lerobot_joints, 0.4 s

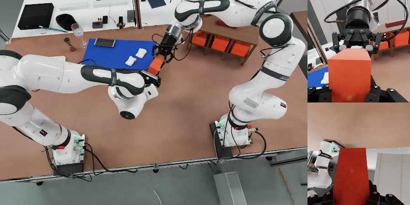R joints -31 35 72 -113 31 106 51, 312 -78 318, -73 53 -43, -49 -84 -21, 50. L joints -41 3 -40 -133 104 126 -120, 271 -52 316, 85 -42 -31, -49 -84 -22, 50. Camera -320 -10 1136, 43 -3 -90, -10 -99 -2
{"right_j1.pos": -31.4, "right_j2.pos": 35.2, "right_j3.pos": 71.8, "right_j4.pos": -113.1, "right_j5.pos": 30.5, "right_j6.pos": 106.1, "right_j7.pos": 51.5, "right_grip.pos": 56, "left_j1.pos": -41.2, "left_j2.pos": 3.3, "left_j3.pos": -39.5, "left_j4.pos": -132.9, "left_j5.pos": 103.9, "left_j6.pos": 126.3, "left_j7.pos": -120.3, "left_grip.pos": 57}

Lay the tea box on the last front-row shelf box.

{"right_j1.pos": -31.3, "right_j2.pos": 35.3, "right_j3.pos": 71.9, "right_j4.pos": -112.8, "right_j5.pos": 30.6, "right_j6.pos": 106.1, "right_j7.pos": 51.7, "right_grip.pos": 11, "left_j1.pos": -41.1, "left_j2.pos": 3.5, "left_j3.pos": -39.5, "left_j4.pos": -132.6, "left_j5.pos": 104.0, "left_j6.pos": 126.3, "left_j7.pos": -120.2, "left_grip.pos": 87}
